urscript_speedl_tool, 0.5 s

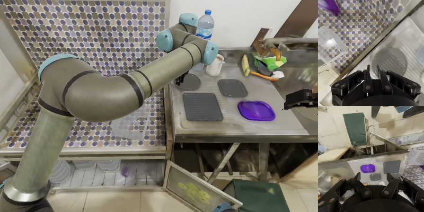R 407 352 322, 5 87 48, -99 -2 14, 88. L 120 572 704, 0 100 0, 69 0 72, 24. Camera 773, 1 73 68, 100 -2 0

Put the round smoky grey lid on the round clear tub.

speedl(in_tool([0.000, 0.000, 0.000, 0.00, 0.00, 0.00]), a=5) # right
rq_move(0) # right
speedl(in_tool([-0.001, 0.000, 0.035, 0.00, 0.01, 0.01]), a=5) # left
rq_move(182) # left
